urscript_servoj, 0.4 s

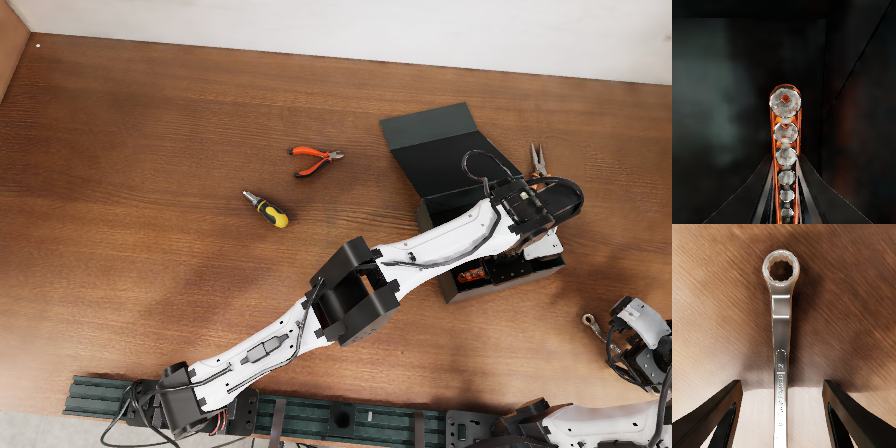R joints -61 100 52 -46 -12 -105, 154 -460 14, 14 16 -98, 68 -73 -2, 54. L joints -59 158 152 -73 7 10, 279 -237 35, 0 -22 -98, -94 -34 8, 17. Camera 8 32 803, 39 3 -92, 10 -100 1
servoj([-1.0720, 1.7508, 0.9068, -0.8058, -0.2121, -1.8304]) # right
rq_move(109) # right
servoj([-1.0309, 2.7511, 2.6582, -1.2809, 0.1261, 0.1783]) # left
rq_move(209) # left

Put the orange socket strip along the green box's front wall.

servoj([-1.0754, 1.7541, 0.8966, -0.7902, -0.2122, -1.8269]) # right
rq_move(110) # right
servoj([-1.0261, 2.6978, 2.5359, -1.2155, 0.1261, 0.1828]) # left
rq_move(255) # left
